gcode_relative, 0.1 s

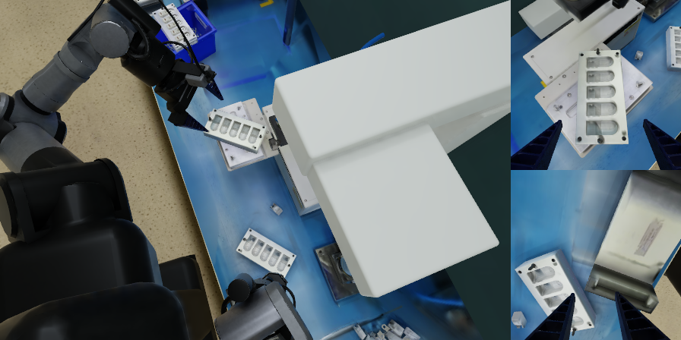R 232 0 88, 11 5 -99, -92 -37 -12, 43. L 241 419 223, 54 -43 -72, -62 -78 0, 89. Camera 224 18 968, 9 30 -95, 96 -29 0

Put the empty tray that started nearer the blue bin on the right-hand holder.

T1 G91 G1 X6.9 Y16.1 Z-2.9 A0.0 B1.8 C4.1 S84.0
T2 G91 G1 X0.3 Y-0.1 Z0.1 A0.0 B0.0 C0.0 S89.5
